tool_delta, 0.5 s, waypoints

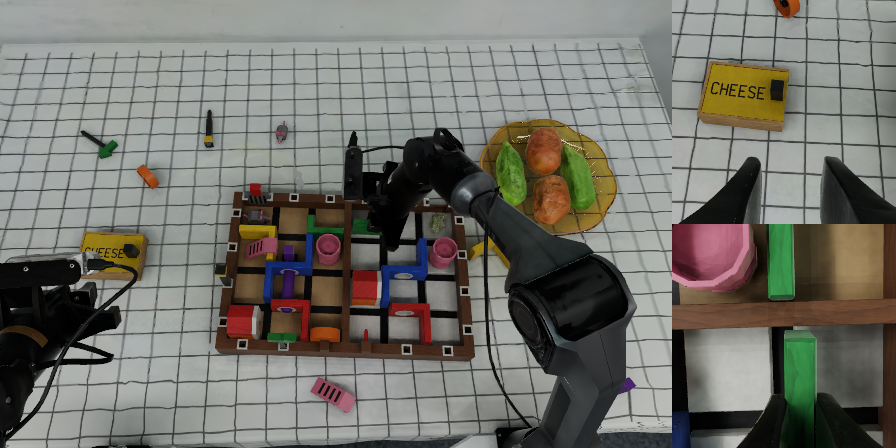R 76 784 365, -26 96 3, 4 -2 100, 12. L -310 631 193, -4 74 67, 100 -1 7, 24. Camera 866, 2 91 42, 100 -2 0

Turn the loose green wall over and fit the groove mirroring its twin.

R497496510503499499488 L500499500501500500501
